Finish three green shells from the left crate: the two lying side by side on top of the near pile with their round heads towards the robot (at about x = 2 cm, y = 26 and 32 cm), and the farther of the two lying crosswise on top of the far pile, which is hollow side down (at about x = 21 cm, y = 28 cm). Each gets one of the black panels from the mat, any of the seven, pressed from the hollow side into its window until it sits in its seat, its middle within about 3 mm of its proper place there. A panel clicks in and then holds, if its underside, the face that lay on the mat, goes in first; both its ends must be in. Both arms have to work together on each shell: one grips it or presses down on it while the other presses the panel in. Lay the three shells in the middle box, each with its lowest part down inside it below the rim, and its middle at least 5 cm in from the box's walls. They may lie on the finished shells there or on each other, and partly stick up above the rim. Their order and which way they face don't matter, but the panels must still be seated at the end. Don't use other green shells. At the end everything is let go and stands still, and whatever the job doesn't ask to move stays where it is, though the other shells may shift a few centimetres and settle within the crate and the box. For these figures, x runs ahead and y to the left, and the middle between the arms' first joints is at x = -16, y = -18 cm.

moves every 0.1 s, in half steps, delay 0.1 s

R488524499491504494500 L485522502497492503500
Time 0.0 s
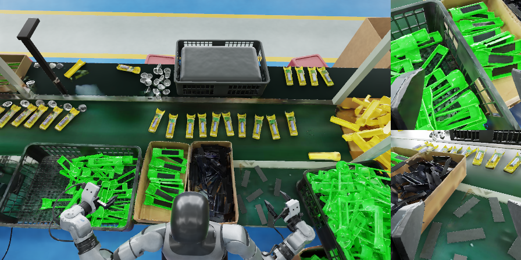C559 R583753317452523585588508547080e566748250 L413735316541558570588494453080e421724251

R477550500480508489500 L470544503494484507500
R462574496472508482500 L456566503489476510500
R454584494468508479500e471498461 L450578503486472513500
R441596487467508477460e462498457 L441592503483468516471
R430602484465506474460 L435602503482464520471
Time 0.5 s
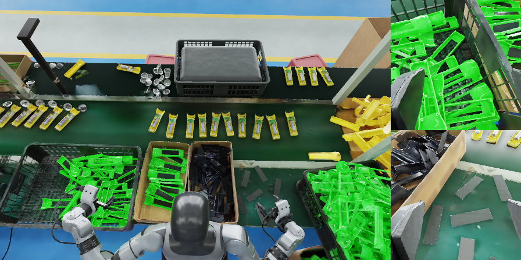C559 R577765315461541582591507540073e562749246 L405747317527564572595496468074e421727250

R428596481469504477473 L439600503480468520482
R431586480472500480493 L442592501480470520500
R439572480479500484500 L449580499481474518500
R444564479483500487500 L454570500483478518500
R462538486490500491500 L471544499488486513500
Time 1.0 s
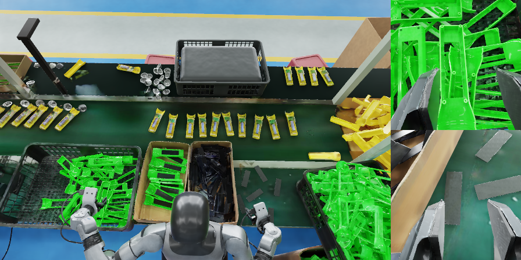C559 R564784311471562573593502536040e553750239 L392766318501574567599506492051e421732252

R479518494495498497500 L486520498494494509500
R492504498 L496504501
R494504498
R496502499
R496502499
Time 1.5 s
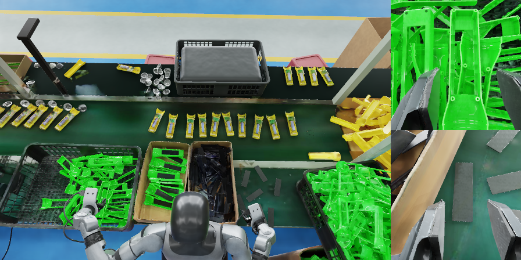C559 R560787310472565571593501536040e551750238 L390771317495577564599509496051e421733253

L501496502
L501496502
hold
hold
hold
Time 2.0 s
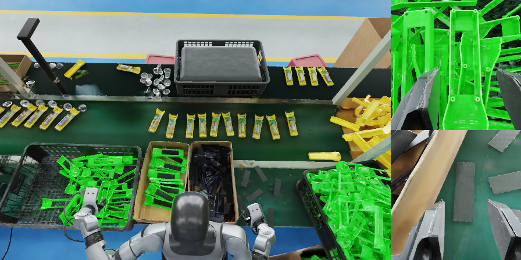C559 R560788310472565570593501536040e550750238 L390770317495577564599510496051e421734253

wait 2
R501512498 L499512504
R501524498 L496522507
R501538498 L495538505
R502546501 L492550500
R500544500 L494548498
R500542500 L495544495
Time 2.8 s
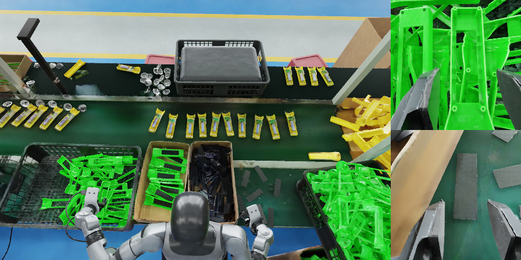C559 R560795310472565570593501536040e549752239 L389776319495576565599511496051e421736255

R500532500 L498530493
R500528500 L499520496
R500520500 L499512496
R500518500 L499508496
R501518496 L501506496
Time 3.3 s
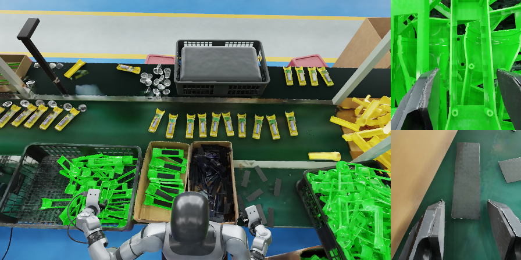C559 R560799311471564572593499537040e549754240 L388780319494576564599511496051e421738255

R502518492 L501504498
R501516490494504500460 L501504498501500498460
R501516490494504500460 L501504498501500498460
R507516489494506498472 L501504498501500498461
R507516489492504500472 L502504499501500498461
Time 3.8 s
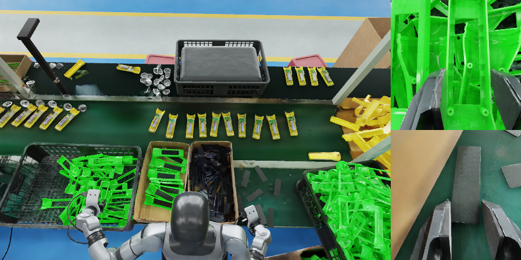C559 R559799311470562573592499539029e548754241 L388780318495576564599511496039e421738255

R507516489492504500472 L502502499499500498461
R509502490492504500490 L504486499
R513486489492504500490 L504470499
R515456490494504500490 L505440503
R514430495 L508414510
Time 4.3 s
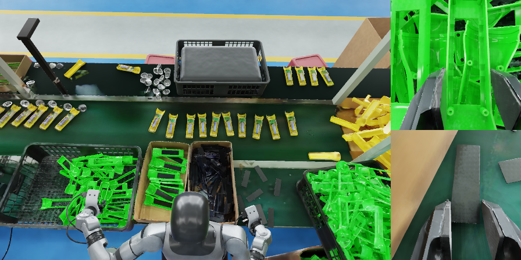C559 R560798310473565571593500536028e549753240 L388778317495578563599510496039e421736255

R507398506 L507410512
R507386504 L506416510
R505392503 L504446509
R503404503 L502470507
R502442501 L503488505
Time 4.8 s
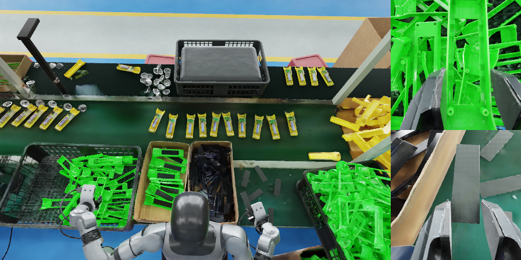C559 R563776310473565571593499536028e554747237 L389764318495577563599510496039e420730255

R500472500 L503492505
R501494498 L503494505
L501494504
L501494502
L499496502
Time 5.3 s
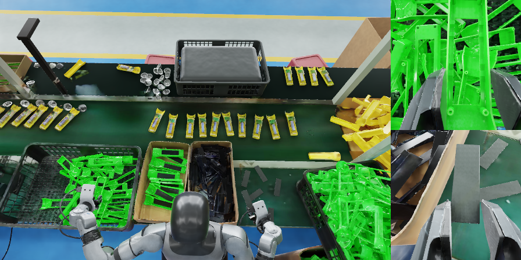C559 R563773310473565571593500536028e555746237 L389763319495577564599510496039e420730255

hold
hold
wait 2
R492496508501494502490 L525494517507508487490
R481490516503486505490 L547486533515514475490
R471486525506480508490 L574476549520522464490
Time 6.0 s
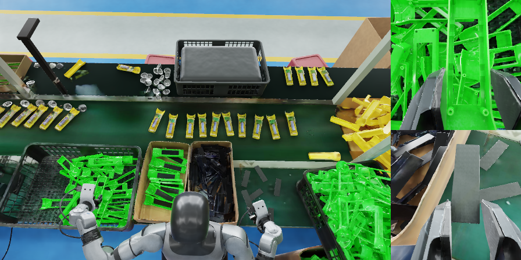C559 R562772311470564571592500539028e557746238 L392761321502574567600505492039e419730256

R464486528505476512490 L590472553521528458490
R456482532505472514490 L609468558523536452490
R450480534507468514490 L620466561522542450490
R445480535507466514490 L631466559519548453490
R443480535505464514490e539500550 L637468553515552458490
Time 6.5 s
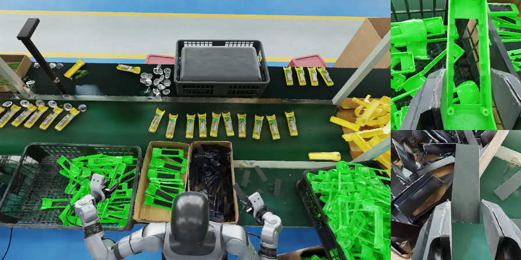C559 R552767318450557565581504558028e564748246 L415753335543554573590477464039e418732263

R441476536505462512490e540498558 L640480541508558471490
R437476535505460512490 L644488534505562481490
R435474536505460512490 L646504520503566497490
R433474534504458509490 L648518510502568507490
R425470534502456509490 L646534497504570524490
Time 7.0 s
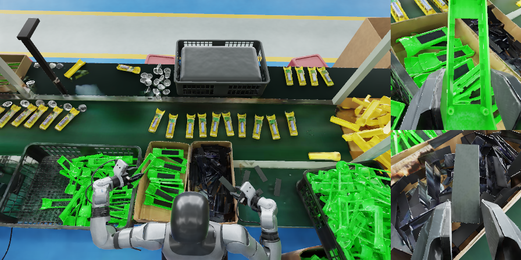C559 R540761326430550551562505579028e571748259 L442749343574543551565472430039e417731275

R420470535500454506490 L641544490507570537490
R410468534499448502490 L624554479506566547490
R404468535501444498490 L608558477507560552490
R394474532498442491490 L583560474506550549490
R390480531498440485490 L568550477509544546490
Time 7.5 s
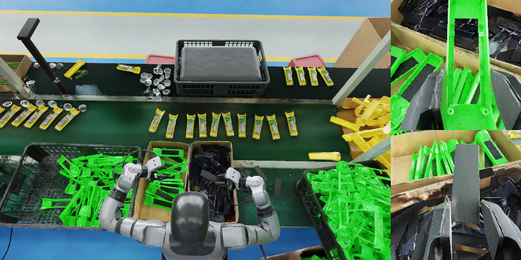C559 R518751336413547518521501598028e571744287 L473755341576563515524494403039e420730291

R395496528498446477490 L537534485506526531490
R400508525497452472490 L515518491504512518490
R416520519499462473490 L501508498502502507490
R429522517502470476490 L503498503
R449524511503482482490 L503496505
